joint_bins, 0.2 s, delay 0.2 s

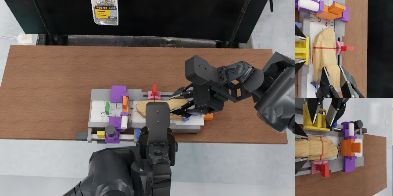R joints -55 -41 78 -81 -31 14 51, 479 -84 185, -3 70 -71, 100 3 0, 30. L joints -12 9 -49 -107 62 36 78, 409 -34 175, 69 3 -72, 5 -100 0, 31. Camera 144 -27 936, 42 2 -91, 5 -100 0

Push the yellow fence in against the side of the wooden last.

128 128 128 128 128 128 128 0 125 130 124 131 131 122 128 63
